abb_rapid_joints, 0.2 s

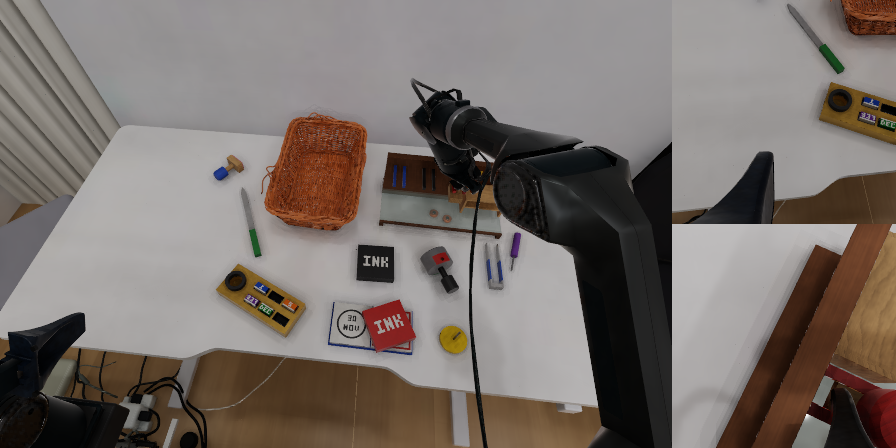R joints 20 145 -114 -35 62 98, 513 -243 119, 23 -44 -87, -88 -47 0, 36. L joints -1 -2 -28 -6 72 1, 89 283 338, 74 -10 -66, -11 -99 3, 100. Camera -1 -35 681, 55 6 -83, 10 -99 0
T_ROB_R: MoveAbsJ [19.8,144.6,-114.0,-35.3,61.8,98.3], vmax, fine, tool0;
T_ROB_R: g_MoveTo 36.3;
T_ROB_L: MoveAbsJ [-1.2,-1.5,-28.0,-5.7,72.4,1.1], vmax, fine, tool0;
T_ROB_L: g_MoveTo 99.8;

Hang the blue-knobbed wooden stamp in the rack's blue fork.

T_ROB_R: MoveAbsJ [20.0,144.1,-113.8,-35.2,61.9,98.3], vmax, fine, tool0;
T_ROB_R: g_MoveTo 36.8;
T_ROB_L: g_MoveTo 95.8;
